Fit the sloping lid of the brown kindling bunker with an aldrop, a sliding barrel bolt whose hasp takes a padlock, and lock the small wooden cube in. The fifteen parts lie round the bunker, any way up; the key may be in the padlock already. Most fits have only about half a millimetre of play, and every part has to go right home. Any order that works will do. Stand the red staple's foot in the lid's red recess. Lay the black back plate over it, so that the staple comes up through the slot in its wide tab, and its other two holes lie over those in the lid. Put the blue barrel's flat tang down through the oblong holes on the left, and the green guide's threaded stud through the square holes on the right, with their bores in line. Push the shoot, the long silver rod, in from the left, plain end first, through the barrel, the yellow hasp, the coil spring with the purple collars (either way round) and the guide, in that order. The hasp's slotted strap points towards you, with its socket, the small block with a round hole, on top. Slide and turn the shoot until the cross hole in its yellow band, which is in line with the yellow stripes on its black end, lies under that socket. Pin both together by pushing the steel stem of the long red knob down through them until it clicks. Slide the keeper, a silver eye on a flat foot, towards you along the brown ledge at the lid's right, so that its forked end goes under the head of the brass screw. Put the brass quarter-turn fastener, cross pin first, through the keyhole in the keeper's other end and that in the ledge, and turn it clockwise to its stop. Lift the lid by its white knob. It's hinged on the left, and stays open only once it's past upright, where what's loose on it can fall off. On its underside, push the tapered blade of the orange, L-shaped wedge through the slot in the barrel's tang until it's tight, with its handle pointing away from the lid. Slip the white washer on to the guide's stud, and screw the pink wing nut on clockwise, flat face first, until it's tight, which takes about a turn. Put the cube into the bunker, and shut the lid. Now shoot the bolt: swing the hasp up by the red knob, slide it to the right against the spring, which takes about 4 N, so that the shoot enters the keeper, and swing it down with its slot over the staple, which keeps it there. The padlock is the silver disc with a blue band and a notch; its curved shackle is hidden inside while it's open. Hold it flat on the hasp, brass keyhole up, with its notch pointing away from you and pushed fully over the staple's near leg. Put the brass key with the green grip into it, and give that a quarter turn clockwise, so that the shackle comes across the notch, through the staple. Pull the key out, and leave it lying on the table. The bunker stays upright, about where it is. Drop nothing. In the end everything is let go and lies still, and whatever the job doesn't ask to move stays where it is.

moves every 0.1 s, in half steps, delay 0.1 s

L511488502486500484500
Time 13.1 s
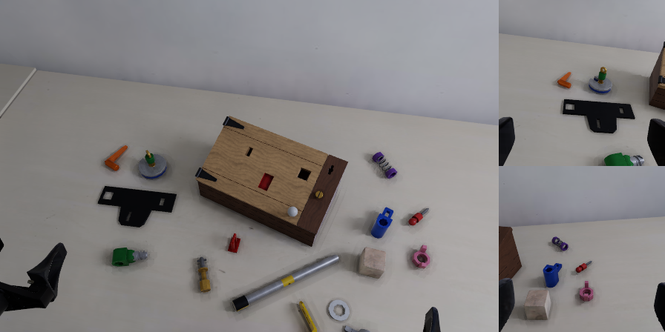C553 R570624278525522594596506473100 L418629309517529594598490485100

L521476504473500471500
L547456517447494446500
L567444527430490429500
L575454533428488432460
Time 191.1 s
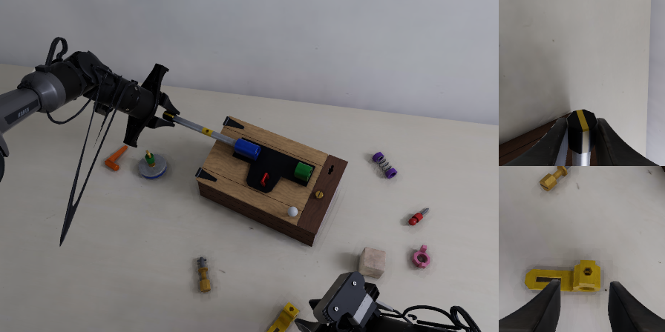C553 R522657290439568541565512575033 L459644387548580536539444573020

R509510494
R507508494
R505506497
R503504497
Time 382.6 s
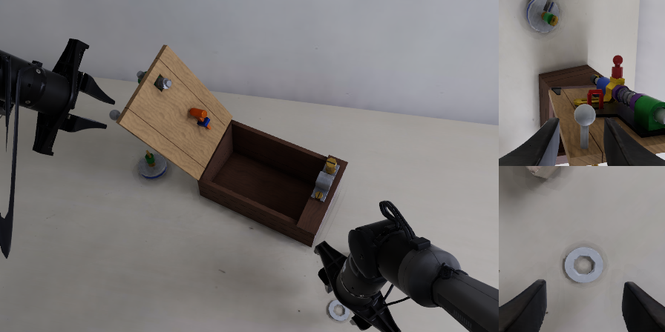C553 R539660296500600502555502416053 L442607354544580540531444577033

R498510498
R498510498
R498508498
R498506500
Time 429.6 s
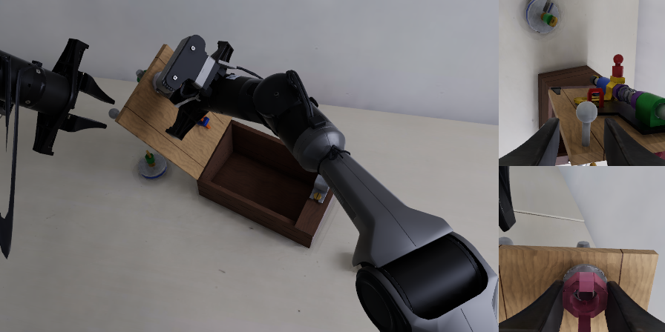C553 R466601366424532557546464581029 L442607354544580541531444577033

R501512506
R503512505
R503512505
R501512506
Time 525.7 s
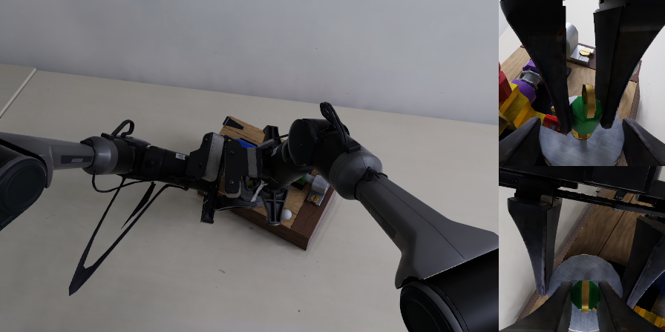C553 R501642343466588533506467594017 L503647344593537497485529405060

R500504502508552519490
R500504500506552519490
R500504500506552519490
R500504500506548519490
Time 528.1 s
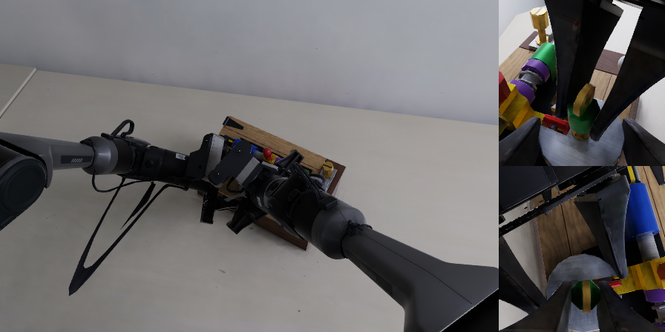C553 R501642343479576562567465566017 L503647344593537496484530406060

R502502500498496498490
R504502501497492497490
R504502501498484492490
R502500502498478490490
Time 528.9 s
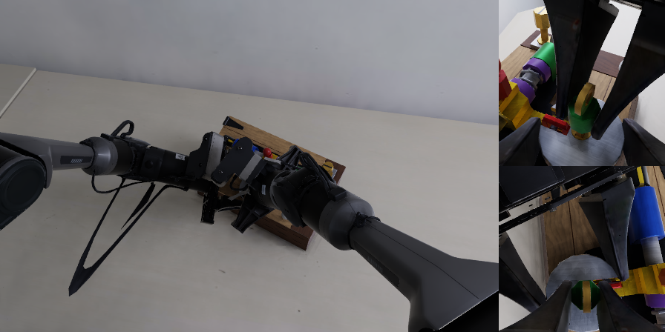C553 R502642343474579556560467573017 L503647344593537497486526404060

R494474489502488491490 L500502500508504500490
R492466490505488493490 L498500502510504500490
R490466490505488495490 L498500502510504500490
R490468492507488494490 L499502504509502502490
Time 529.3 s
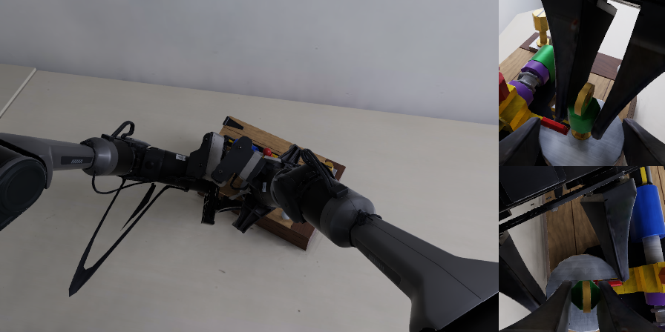C553 R502641342475580555559468574017 L503646343593536496486526404060

R491470494507490494490 L497504505509502502490
R489470494507490496490 L497504505509502502490
R489470494507490496490 L497502505507500503490
R489468494507490494490 L497502505
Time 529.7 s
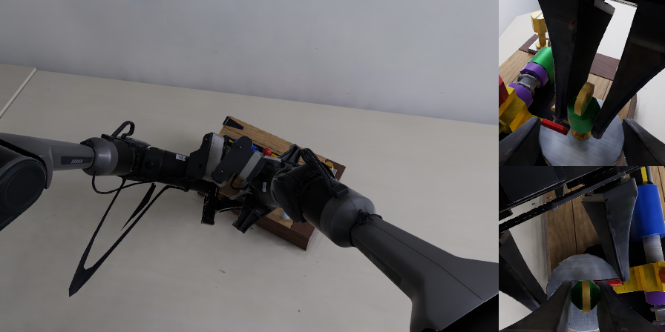C553 R502641342475580555559468574017 L503646343593536496485528405060

R489470496507490496490 L497504505
R491472496507490496490 L499502504
R491476498507490496490 L499502504
R493482497505490495490
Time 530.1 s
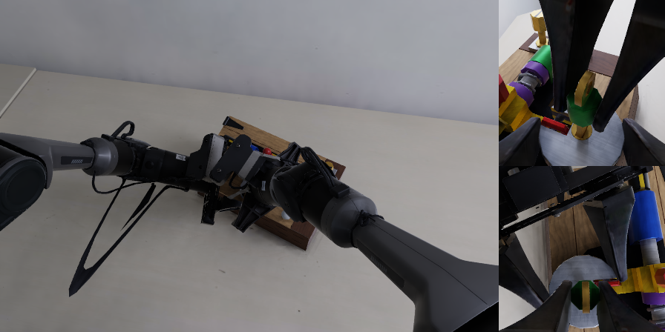C553 R501639341475580555558467574018 L503647344593537497486530406060

R496490501505492497490
R500492510508496498490
R501492514506498501490
R501494512
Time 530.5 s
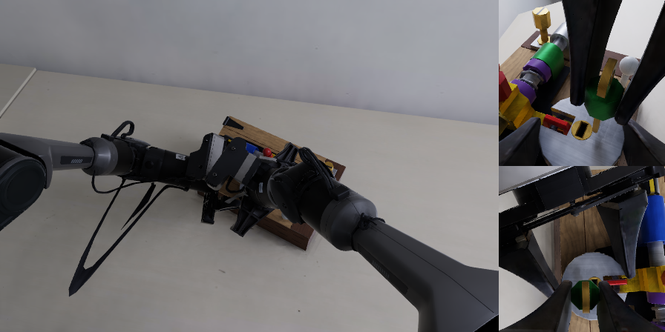C553 R500638339474580554555466576018 L503647344593537497486530406060

R502496510
R500496508
R501498506
R503500503
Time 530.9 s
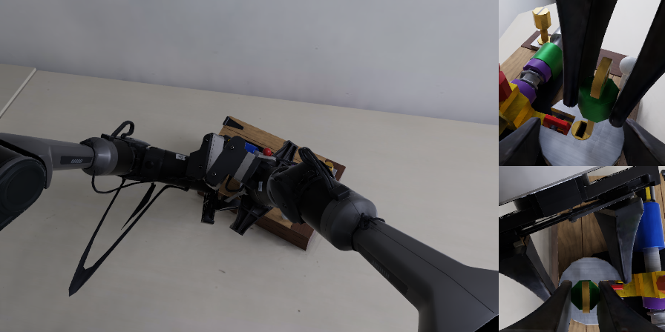C553 R500638340474579555554465576018 L503647344593537497486529405060

R503502503
hold
hold
hold
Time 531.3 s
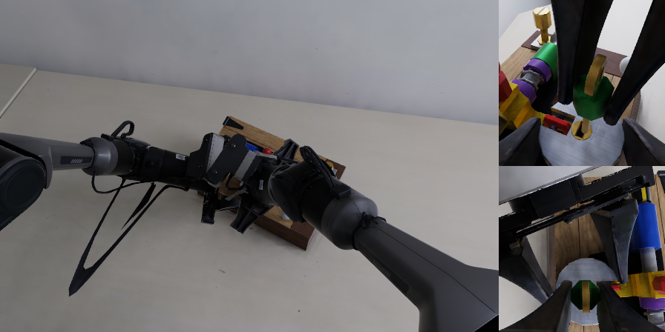C553 R500637341474579555555465576018 L503647344593537497486529405060

hold
R523488485
R545470472500502498490
R580464446499496478490
R605466424497488456490
R621520407482484434490
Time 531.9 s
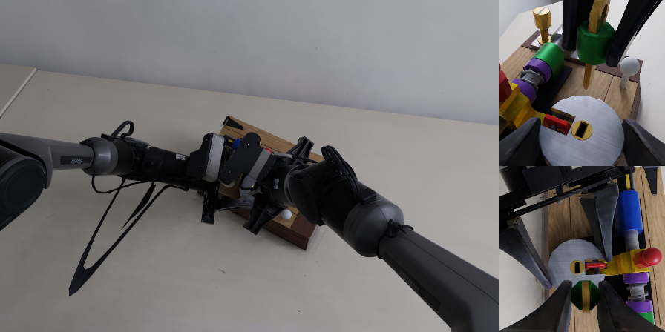C553 R509631335478580556551460576018 L503647344593537497486529405060

R632568398469482421490
R641598394459486415490
R647600393456486411490
R656584395454486410490
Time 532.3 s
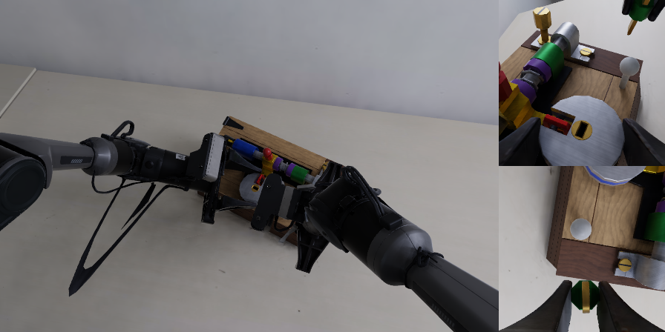C553 R531642320510591540526458587018 L503647344593537497486529405060

R660574396454486408490
R664568397447486405490
R667562399443488404490
R641564415445490416490
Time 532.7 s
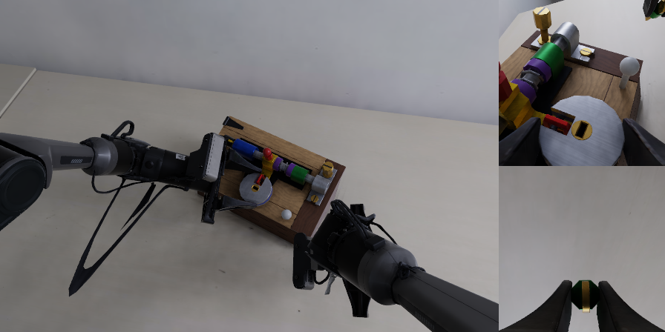C553 R555654306550584519501477597018 L503647344593537497486529405060

R616564428450492429490
R574560454468496456490
R545556472484498473490
R525540484495500485490
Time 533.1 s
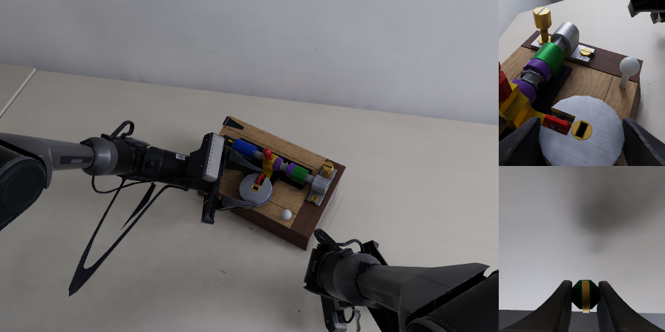C553 R567666298571570505494498600018 L503647344593537497486529405060

R514532491498500490490
R512516489498498492490
R512504489496498493490
R510504488495498495490
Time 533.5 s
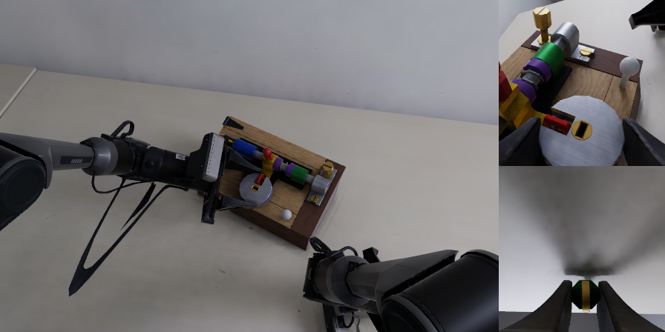C553 R568669298572569506495497600017 L503647344593537497486529405060

R510504488495498495490
R510504488495498495490
R510504488495498495490
R508504488495498495490
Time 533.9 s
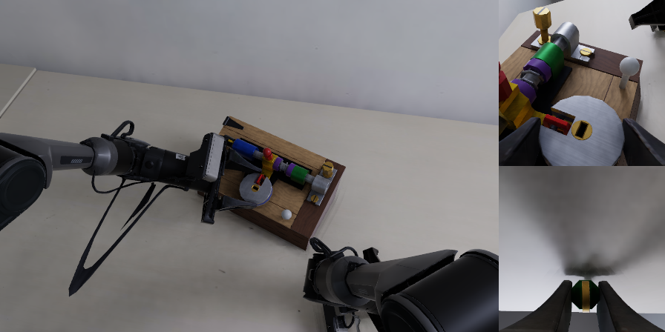C553 R568669298573569506494498600017 L503647344593537497486529405060

R506504491
R505502493
R503502493
R501502494
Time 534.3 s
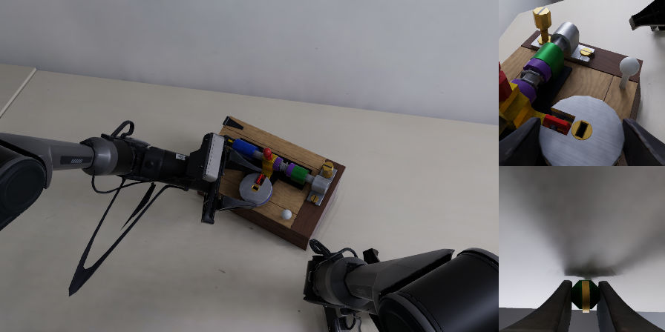C553 R569669298573568506493499600017 L503647344593537497486529405060

R501502496
R499502496
hold
R500502498500502502514 L500500500500502500516
R500500498500502502509 L500500500500502500516
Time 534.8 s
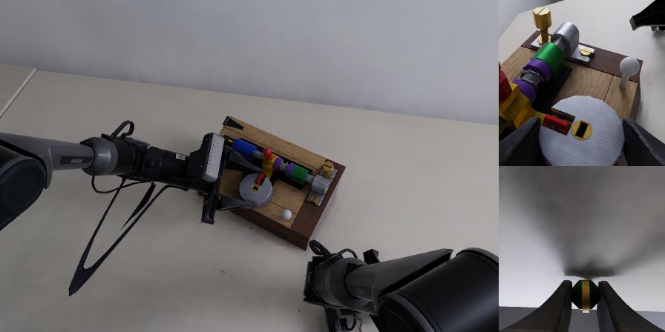C553 R569669297574567506493499600019 L503647344593537497486529405061

R500500498500502502506 L500500500500500500513
R499496504 L502502489
R499496504 L501504487
R500496502 L502504489
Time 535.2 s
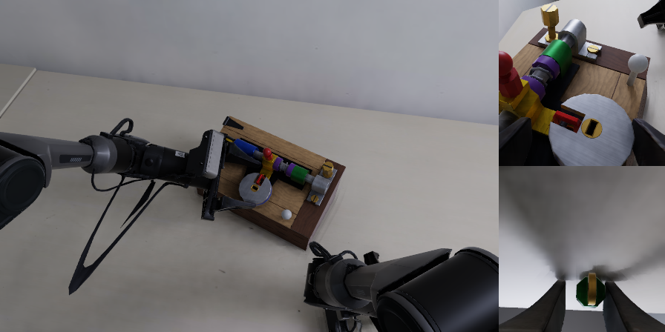C553 R569670297574567505493500600026 L503647346593538499487530405074

L502502489
R492478500 L485492489
R482460500502498500500 L469480490
R474438502 L459468488
R471422506501496496500 L454460487
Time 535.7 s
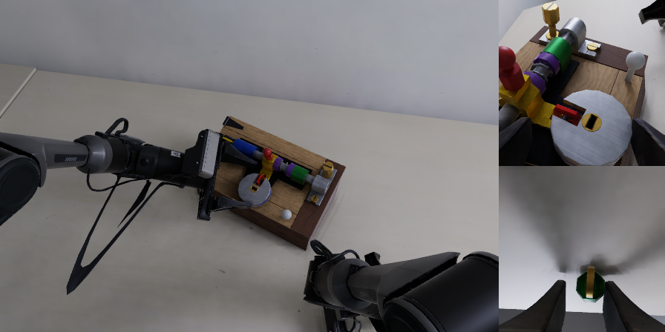C553 R567667295572569503495500600026 L499645346592538500488530405074

R473426508502496498500 L460462486
R475434509502494502500 L466468483
R483452508504492501500 L480480484
R488464509506492499500 L491490486
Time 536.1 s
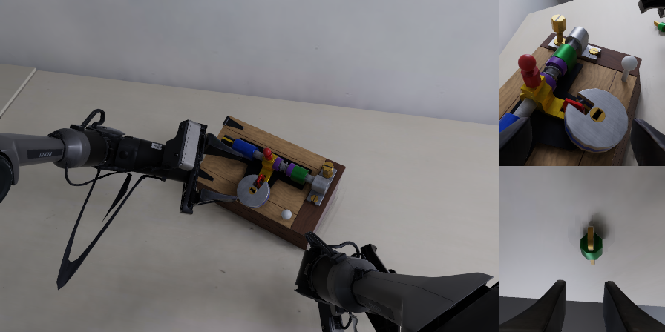C553 R563658295571570504494500600026 L493640346593538500488530405074

R492476510505494497500 L497496486
R496482509503496495500 L499496488
R498484509503496495500 L499496488
R500484508503496495500 L499496488
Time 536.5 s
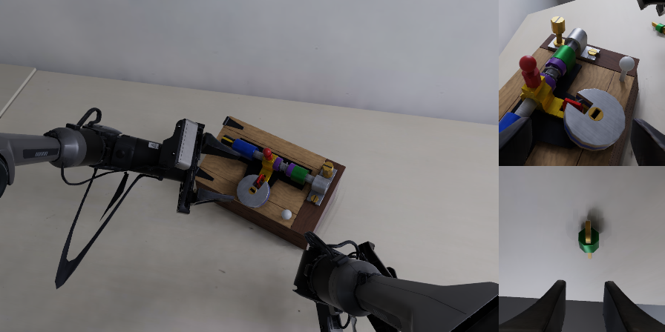C553 R563657295571570506493499600026 L493640345593538500488530405074

R498484509503496495500 L500498490
R500486508 L501498494
R500490508
R500492508
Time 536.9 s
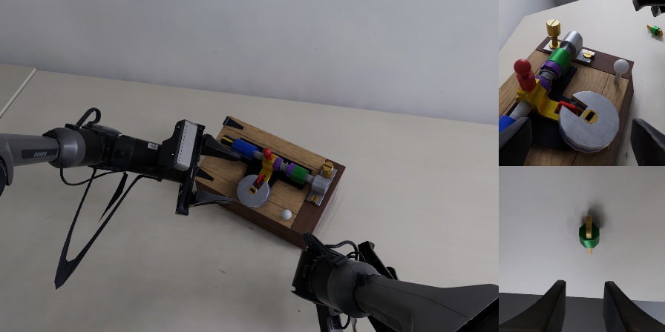C553 R563656295572569507492499600026 L493639344593537498486529405074

R499496506
R499498504
hold
hold
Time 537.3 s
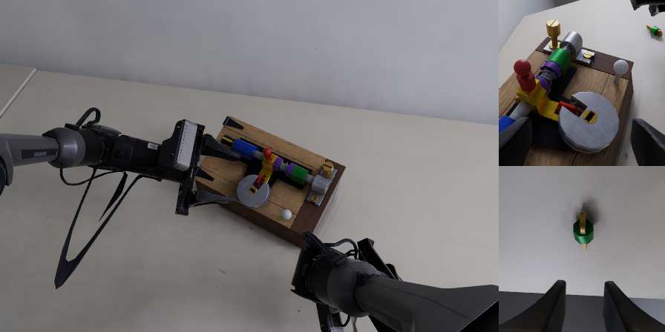C553 R563655296572569508491498600026 L493639344593537498486529405074

hold
hold
hold
hold
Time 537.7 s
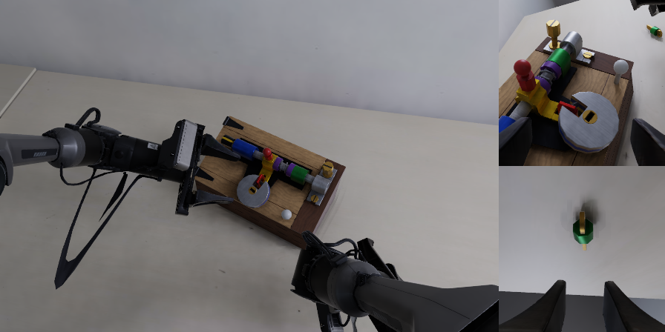C553 R563655296572569508491498600026 L493639344593537498486529405074

hold
hold
hold
hold
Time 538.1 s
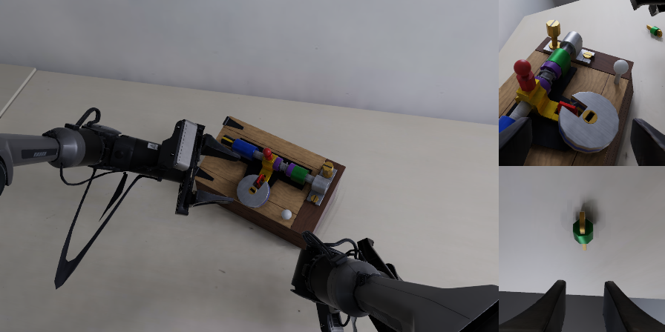C553 R563655296572569508491498600026 L493639344593537498486529405074

hold
hold
hold
hold
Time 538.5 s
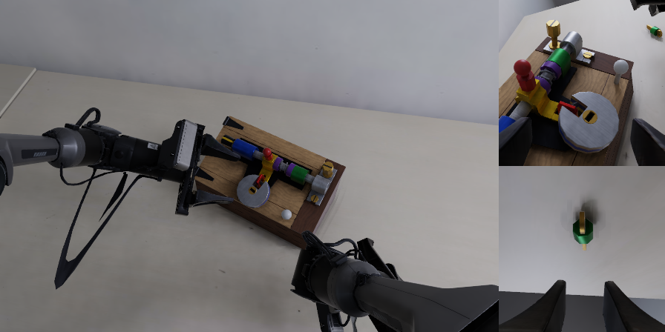C553 R563655296572569508491498600026 L493639344593537498486529405074

done
